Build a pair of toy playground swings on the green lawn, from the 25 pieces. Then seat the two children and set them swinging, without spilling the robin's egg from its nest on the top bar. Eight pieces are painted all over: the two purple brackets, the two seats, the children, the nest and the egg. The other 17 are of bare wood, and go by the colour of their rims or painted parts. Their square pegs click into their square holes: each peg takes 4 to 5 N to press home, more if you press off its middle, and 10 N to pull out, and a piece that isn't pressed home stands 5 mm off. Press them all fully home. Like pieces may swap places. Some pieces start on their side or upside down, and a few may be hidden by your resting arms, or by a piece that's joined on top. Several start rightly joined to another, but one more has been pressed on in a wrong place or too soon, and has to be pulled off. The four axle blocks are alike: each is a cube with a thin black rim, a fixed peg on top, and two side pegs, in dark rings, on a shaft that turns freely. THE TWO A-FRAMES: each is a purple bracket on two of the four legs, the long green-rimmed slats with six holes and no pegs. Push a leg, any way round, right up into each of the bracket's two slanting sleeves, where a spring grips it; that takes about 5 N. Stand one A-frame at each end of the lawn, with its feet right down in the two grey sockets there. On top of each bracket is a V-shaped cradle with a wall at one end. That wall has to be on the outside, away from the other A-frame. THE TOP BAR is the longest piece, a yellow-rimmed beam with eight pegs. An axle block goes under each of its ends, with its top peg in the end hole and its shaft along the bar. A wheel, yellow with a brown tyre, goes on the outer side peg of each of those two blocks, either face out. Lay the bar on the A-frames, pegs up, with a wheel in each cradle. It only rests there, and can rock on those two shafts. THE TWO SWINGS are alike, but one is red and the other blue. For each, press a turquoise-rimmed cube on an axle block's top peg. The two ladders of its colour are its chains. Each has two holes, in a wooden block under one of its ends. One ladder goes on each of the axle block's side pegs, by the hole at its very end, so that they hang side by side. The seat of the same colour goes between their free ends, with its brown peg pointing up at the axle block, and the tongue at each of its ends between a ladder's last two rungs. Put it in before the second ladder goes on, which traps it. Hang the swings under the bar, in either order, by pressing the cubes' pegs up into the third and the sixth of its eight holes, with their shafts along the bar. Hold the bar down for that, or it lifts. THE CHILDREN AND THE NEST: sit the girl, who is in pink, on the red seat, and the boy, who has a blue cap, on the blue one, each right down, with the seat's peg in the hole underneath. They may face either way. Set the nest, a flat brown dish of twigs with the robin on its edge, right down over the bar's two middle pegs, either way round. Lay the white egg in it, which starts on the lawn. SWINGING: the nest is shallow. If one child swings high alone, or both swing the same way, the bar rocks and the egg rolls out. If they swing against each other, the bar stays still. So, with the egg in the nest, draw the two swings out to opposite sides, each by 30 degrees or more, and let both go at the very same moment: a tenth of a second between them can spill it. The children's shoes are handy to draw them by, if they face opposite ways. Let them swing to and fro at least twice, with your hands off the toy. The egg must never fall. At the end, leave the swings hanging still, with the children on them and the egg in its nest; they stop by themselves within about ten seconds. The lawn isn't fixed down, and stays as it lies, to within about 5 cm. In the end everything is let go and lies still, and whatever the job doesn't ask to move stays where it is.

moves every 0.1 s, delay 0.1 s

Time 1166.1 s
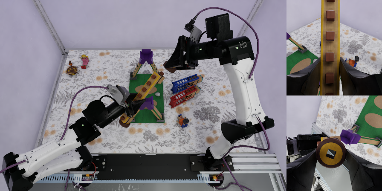C560 R522638361422554533563569535052 L495664342579494561561497421031

R497503500498498501490 L505489496504504497490
R499503500 L504490496504503497490
R499503500 L504490497504503497490
R500503500 L504491497503503498490
R500503500 L504491497503503498490
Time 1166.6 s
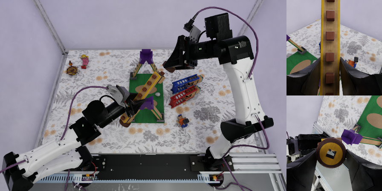C560 R521638361421553531562570536052 L496663342579493561561497421031

R500503500 L504492497503503498490
R500503501 L504492497503503498490
R500503501 L504491497503503498490
R500503501 L504491497503503498490
R500503500 L504491497503503498490
R500503501 L503491497503503498490
R500503501 L503491497503503498490
R500503501 L503491497503502498490
R500503501 L502491498503502498490
R500503500 L502491498503502498490
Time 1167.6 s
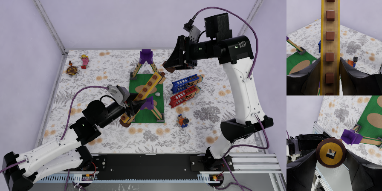C560 R521638361421553531562570536052 L496663341580494560560497420031

R500503500 L502491498503502498490
R500503500 L502491498503502498490
R500503500 L502491499503501498490
R500503500 L502492499502501498490
R500503500 L501493499
R500503500 L501493499
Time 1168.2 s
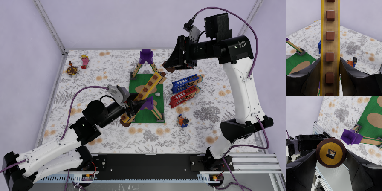C560 R521638361421553531562570536052 L496663341580493559559498419031

R500502500 L501493499
L501493499
L501494499
L501494499
L501494499
L501494499
L501494499
L501494499
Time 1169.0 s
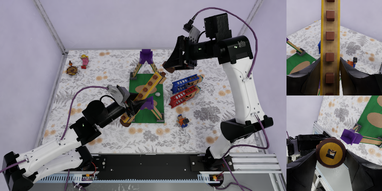C560 R521638361421554531562570535052 L496662341580492559559498419031

L501495499
L501497499
hold
hold
hold
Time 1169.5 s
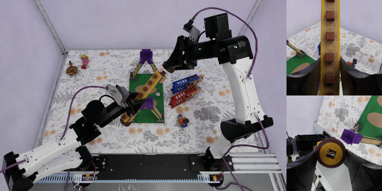C560 R521639360421554530561571535052 L497661341580491559559498419031

R501501500501499501490
R501501500502498503490
R501501500505497506490
R501496500509495509490
R502487498515494512490
R503482498518493514490
R502483499519492514490
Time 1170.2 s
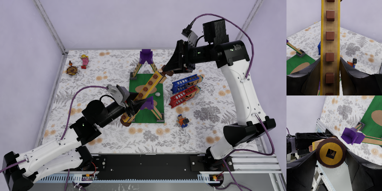C560 R520643360416547526554575537052 L497661341581491559559498419031

R502484500520492514490
R502484501520492514490
R502485501519492514490
R502485500518492513490
R502484500517493513490
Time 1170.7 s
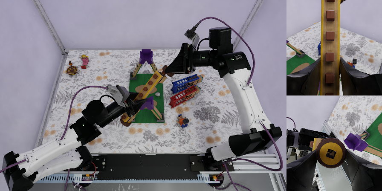C560 R520643360408531523538577551052 L497661341581491559559498419031

R502484500515494511490
R503484499514496509490
R500486497512497506490
R499490495509498504490
R499491495507499503490
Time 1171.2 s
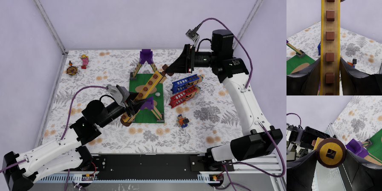C560 R520642360404520520528575560052 L497661341581491559559498419031

R500493496506500502490
R501493498505501502490
R501493498504501501490
R502493498504501501490
R502493497504501501490
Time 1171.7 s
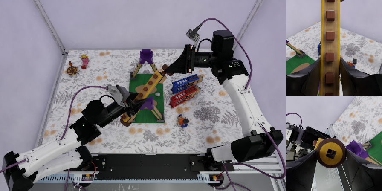C560 R520641360404518520527574561052 L497661341581491559559498419031

R502493497504501501490
R502493497504501501490
R502493497504501501490
R502494497504501501490
R502494498504501501490
R501496499
R501497500
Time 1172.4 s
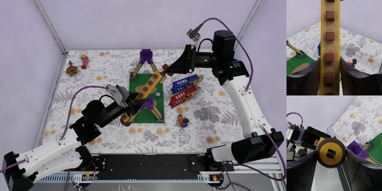C560 R520640359404517521526573563052 L497661341581491559559498419031

R501498500
R501497500
R501497500
R501497499
R501498499
R501498499
R501497499
R501497500
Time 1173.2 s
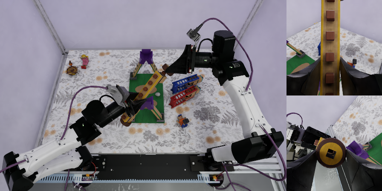C560 R520640359404517521526573563052 L497661341581491559559498419031

R501497499
R501497499
R501497499
R501497499
R501497499
R501497500
R501498501
hold
R501501502
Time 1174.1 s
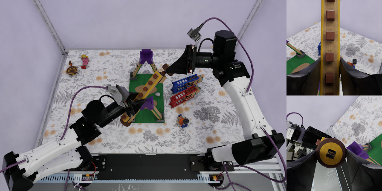C560 R520639359404516521526572564052 L497661341581491559559498419031

R501501502
R503502502
R505502502500502500490
R502503500
R499503498
R498502498
R498503499
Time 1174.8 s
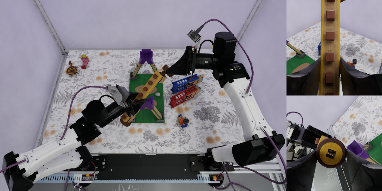C560 R520640358404516521526572564052 L497661341581491559559498419031

R498504501
R497504502
R497504502
R496504501
R496504501
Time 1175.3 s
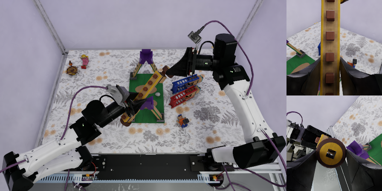C560 R520641358404515522526572565052 L497661341580491559559498419031

R497504501
R497503501
R497503501
R497503500
R497503500
R497504500
R497503500
R497504501
R497504500
R497503500
R497503500
R497504500
R497503500
R497503501
R497503500
R497504500
R497504500
R497504501
R497504501
R497504500
R497503500
R497503500
R497504500
R497504501
R497503500
R497503500
R495504500498499499490 L502500497501502500490
R494504499 L504500495501504500490
R494504499 L505500494501504500490
R494504500 L505500493501505500490
R494505500 L506501492501506501490
R493505500 L507501491501506501490
R493505500 L507501491501507501490
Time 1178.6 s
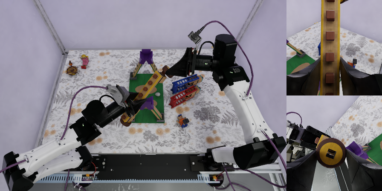C560 R520641358404515523527571565052 L497661341581491558558498419031

R494505500 L507501491501506501490
R494505500 L507501491501506501490
R494505500 L507501491501506500490
R494505500498499499490 L507501492501506500490
R494506500498499499490 L506501492501505500490
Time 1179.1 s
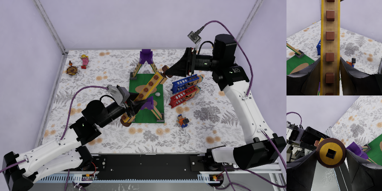C560 R519641358404515523527571566052 L497661340582491557557499418031

R495506500497499499490 L506501492501505500490
R496506501 L506502493501505501490
R496506501 L506502493501505501490
R496506501 L506502493501505501490
R497505502 L504502495500503500490
R499505502 L502501498500502500490
R499505502 L502501499
R499505502 L500501500500500500490
R500505502 L499500502
R500504502497500499490
R500504502
R500504502
R500504502
R500504502
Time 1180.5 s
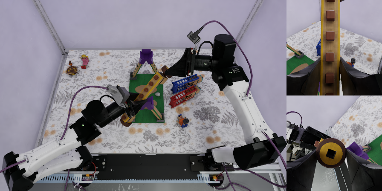C560 R519641357404515522526571565052 L497661340582491556557499418031

R500504502
R500502501
L501498499
L501497499
L501497499
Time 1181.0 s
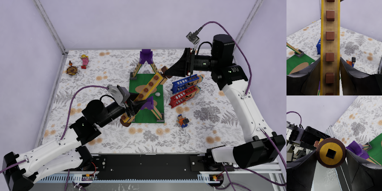C560 R519642358404516522527573563052 L497662340582492557557499418031

R498502497499497497490 L500492500502500497490
R496505495498495494490 L500488500503500496490
R496505495498493492490 L499488500503500496490
R496506494500493490490 L499488500503500497490
R496507493500493489490 L500489499503500497490
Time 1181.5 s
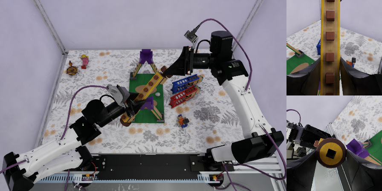C560 R518642358404522518528572563052 L497662341582492557557499418031

R497507493501493489490 L500490499502500497490
R498507493500495492490 L500490499502500497490
R499508494500497494490 L500491499502500497490
R497511491498498496490 L500482498504500495490
R494513491497498497490 L498474499506499492490
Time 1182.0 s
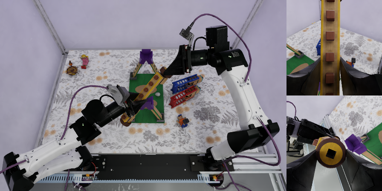C560 R518642357405530513531570565052 L497662340583492556556499417031

R494512492498498498490 L498473500506499492490
R494513491496498498490 L497467500507498490490
R494513490496497498490 L497462499508499489490
R494512490495497498490 L497459499509499488490
R494512489494497498490 L495455499510498487490
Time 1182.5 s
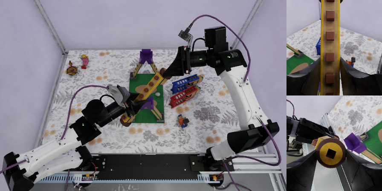C560 R518643357406531513531569565052 L497662340583492556556499417031

R494513488494497498490 L496452498511499486490
R493514487493497498490 L496450497511499485490
R493514487493497498490 L495448498511498485490
R493514487494498498490 L495449497511499485490
R493515487494498499490 L495449498511498485490
R493514487494497497490 L495449498511498485490
R493513487493496495490 L495448498512499484490
R494513488490495496490 L495447499512498484490
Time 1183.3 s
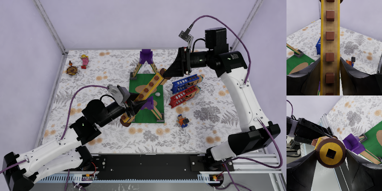C560 R518644357406531514532568566052 L497662340583492556556499417031

R495513490489495497490 L495448498512498484490
R495515490490496499490 L495449497511499485490
R495514489491497500490 L495449498511498485490
R495514488491497500490 L495448498511499485490
R495513488491497500490 L495448497512499485490
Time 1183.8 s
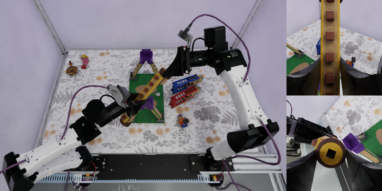C560 R518644357406532514533568565052 L497662341582493556556499417031

R495512487492497499490 L495447498512499484490
R495512487492497499490 L496447497512499484490
R495512487492497499490 L496447497512499484490
R495512487492497499490 L496447497512499484490
R495512487492497499490 L495447497512499484490
R495512487492497499490 L495447497512499484490
R496508489494497500490 L496458498509499487490
R497505490496497501490 L497469498507498491490
R498502493498498501490 L496478500505498493490
R500500494499499501490 L495484502503497495490
R501498496500500502490 L494490504502496496490
R501498496 L495490503502496497490
R501497497501500502490 L495495503501496498490
R502496498 L495498504500496499490
R502495498502500502490 L494501505500496500490
R503494499503501502490 L495504505499496500490
R503493499503501502490 L495507505498496501490
R503492499504501502490 L495510505498495502490
R503491499504501502490 L495512505497495503490
R502491499504501502490 L495512506497495503490
R502491499504501502490 L494512506497495503490
R502491499504500502490 L494512506497495503490
R502492499504501502490 L495512505497495503490
R502491499504501503490 L495512505497495503490
R502491499504501502490 L495512506497495503490
R502492499504500502490 L494512506497495503490
R502492499504500502490 L494512506497495503490
R502491499504501502490 L495512505497495503490
R502492499504501502490 L495512505497495503490
R502492499504500502490 L494512506497495503490
R502492499504500502490 L494512506497495503490
R502492499504500502490 L494512506497495503490
R502491499504501502490 L495512506497495503490
R502492499504500502490 L495512505497495503490
R502492499504500502490 L495511505497496503490
R502492499504500502490 L495511505497496503490
R502492499504500502490 L495512505497496503490
R502492499504500502490 L495511505497496503490
R502492499504500502490 L495512505497495503490
R502492499504500502490 L495512505497495503490
R502494499503501502490 L495513505497495503490
R502496500 L495514505497496504490
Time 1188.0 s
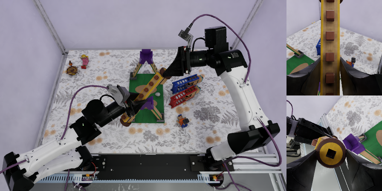C560 R518642357406531514532567567052 L497661340583491556556499417031

R501498500 L495515505496496504490
R501499501 L494516505496495504490
R501500502 L494517506496495504490
R501500502 L494517506495495505490
R500500501499500501522 L494517506495495505490
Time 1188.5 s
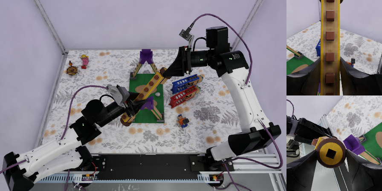C560 R518642356406530515532566568052 L497661340583490555556499417031

R499500500499500501522 L494517506495495505490
R499500500499500500522 L494517506495495505490
R499502500 L494514506496495504490
R499504500 L495511505497496502490
R499504500 L495510505498496502490
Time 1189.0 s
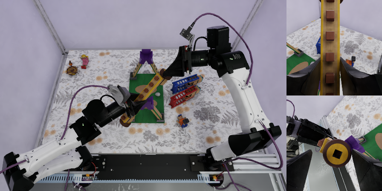C560 R518641356405529515531565569073 L497663340583493556556499417031

R506502500 L496510505498496502490
R513500500 L496510505498496502490
R522497498 L496510505498496502490
R527496495 L497509504498497502490
R528500494496503497500 L497508503498498501490
R528507495494507495500 L498507503
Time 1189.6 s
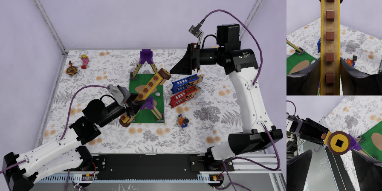C560 R526636357406528520533563570073 L497664341582495558558499418031

R529515497492513493500 L498506503
R532517498493518491500 L498506503
R535522499494522488500 L498506502
R536529502494524487500 L498506502
R536537509492525487500 L498506502
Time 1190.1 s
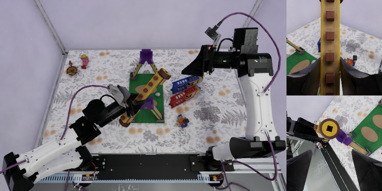C560 R539638355414534538551560561073 L496664341581495558558499418031

R536543514490526487500 L498506502
R535545519491527488500 L498506502
R534544521493528488500 L498506502
R532543522495528488495 L498506502
R531541523496528487495 L498506502
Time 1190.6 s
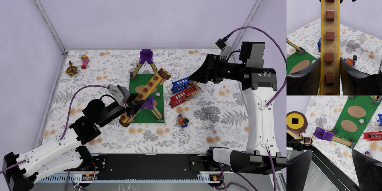C560 R550652357433548556573556539073 L496664341581495558558499419031

R530541525497529487494 L499506501
R529542527497529487500 L499504500
R527542527497529488500 L499502500
R524540526498528489500 L500502500
R523538526499528489500 L500502500
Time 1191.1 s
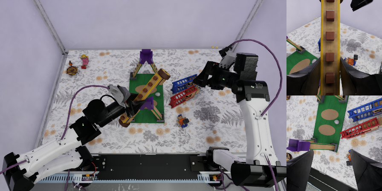C560 R558667362459557571588546514067 L496665342581496558558499419031

R522536525499527489500 L500502500
R520534524500527489495 L500502500
R519533524500527489495 L500502500
R518533523500527489495 L500502500
R518532522501527490500
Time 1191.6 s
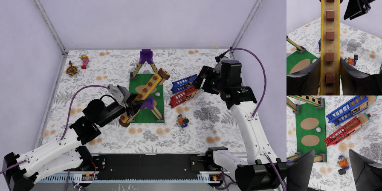C560 R561679367483562576593536492062 L496665342581496559559499419031

R517533522500528490500
R516535522499528489500
R514536522499529489500
R514536520500529488500
R513536518500530488494
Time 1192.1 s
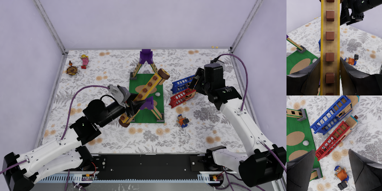C560 R563691373508564576591526469061 L496665342581496559559498419031

R512535517501530487494
R511535517501531487495
R510534515501532486500
R512523510502526488500
R510514509503524488500
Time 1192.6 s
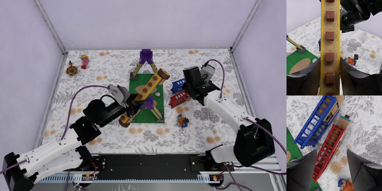C560 R561706379535565567582513444055 L496665342581496559559498419031

R510506508504523488500
R508504506503520489500
R508510502501519488500
R510511497500518487500
R510508498500516487500
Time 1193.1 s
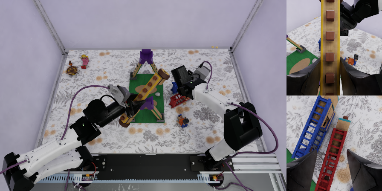C560 R561709382550562561570512430055 L496665342581496559559498419031

R509507498499515486500
R510506496499515486500
R509504496499514486500
R509504494499515485500
R510503493498515484500
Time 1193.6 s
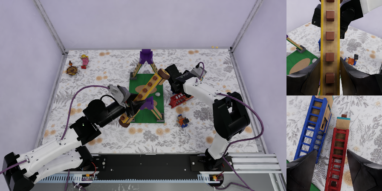C560 R559713384560560552560509420055 L496665342581496559559498419031

R511501493498514484500
R513499491498512484500
R513499490498508486500
R512499489498505487500
R511499490497502487500
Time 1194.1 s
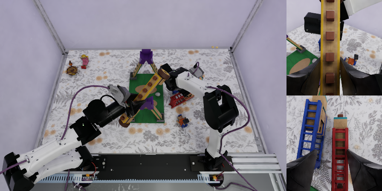C560 R559713385569558544549508413055 L496665342581496559559498419031

R509499492497501487500
R508499493497500487500
R508498495498499488500
R508497495498499488500
R508496496498499488500
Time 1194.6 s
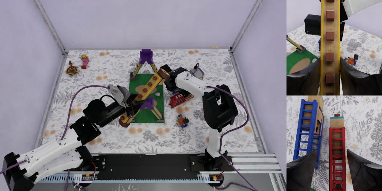C560 R560714384570558542548506412055 L496665342581496559559498419031

R508496495498499488500
R508496495498499488500
R508496496498499488500
R508496496498499488500
R508496496498499488500
R508496496498499488500
R508496496498499488500
R507496496499499489500
R506496498500500491500
R506495499501500493500
R506495500501500495500
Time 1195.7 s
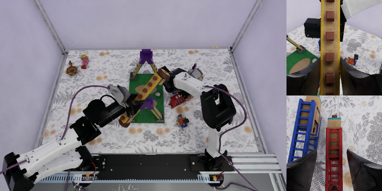C560 R560714382573554542549501413055 L496665342581496559559498419031

R505495501501500496500
R504496500501500496500
R504496500501500496500
R504496500501500496500
R504496501501500496500
R504496501501500496500
R503497501501500497500
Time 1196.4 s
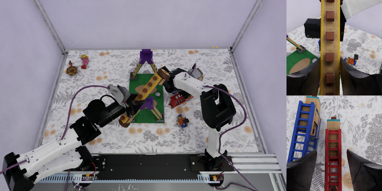C560 R561713382574553542549501413055 L496665342581496559559498419031

R503498501
R502498501
R502498501
R508503503
R514508505500501497500
R518515507500501497500
R520519506499501496500
R521521506499501496500
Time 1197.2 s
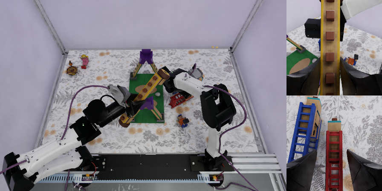C560 R563715384574552542549501413055 L496665342581496559559498419031

R516517505499500497500
R513514505
R512511504
R512511504
R513512503
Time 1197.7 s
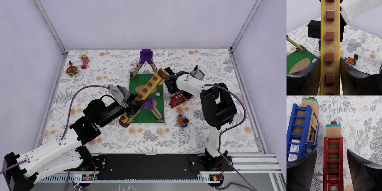C560 R566720385574552542549501413055 L496665342581496559559498419031

R512511502
R512512501499500497500
R512511501499500497500
R511510500499500497500
R510507500499500497500
